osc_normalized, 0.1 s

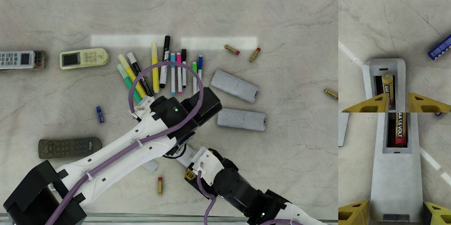R 186 -59 14, 47 58 -67, 77 -64 -1, 44. L 256 6 49, 7 6 -100, 77 -64 2, 16. Camera 151 -1 847, 20 1 -98, 0 -100 -1

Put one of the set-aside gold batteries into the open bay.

[0.000, 0.000, 0.000, 0.000, 0.000, 0.000, 0.27, 0.018, -0.006, 0.003, -0.027, -0.006, -0.228, 0.65]
